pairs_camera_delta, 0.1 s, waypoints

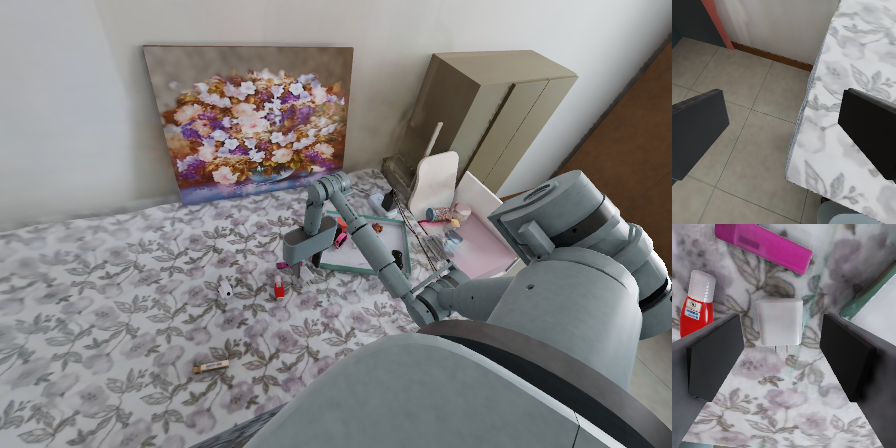R -90 131 958, -15 66 73, 78 -37 49, 62. L -715 464 462, -61 8 79, 68 -47 57, 88. Base. Head -48 52. Camera 862, 15 -66 -74

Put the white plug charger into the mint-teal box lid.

R: position x=-1 y=+3 z=+1 rotation rx=-0.2 ry=-0.2 rz=-0.1 grip=-2 | L: position x=+0 y=+0 z=+0 rotation rx=-0.1 ry=+0.2 rz=+0.4 grip=-1 | head pan=+0.1 tilt=+0.0
